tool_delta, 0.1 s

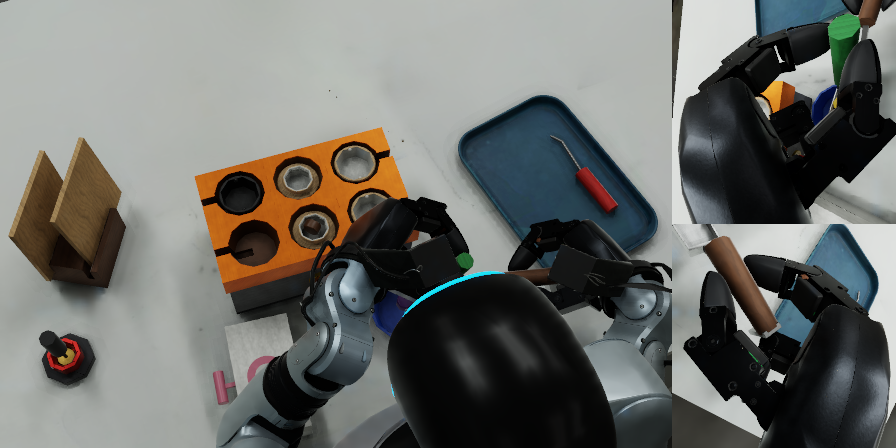R 207 871 342, -72 68 -13, -10 9 99, 17, tips 13 75 130, 13 95 130, -36 41 63. L 123 798 331, 82 54 -16, -21 3 -98, 16, tips 5 -77 127, 5 -96 128, -41 -45 60. Camera 950, 0 90 43, 100 0 0

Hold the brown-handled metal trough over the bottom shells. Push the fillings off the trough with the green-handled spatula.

R500500500500500500483t500500500i500500500 L497504497499501499484t500500500i500500500
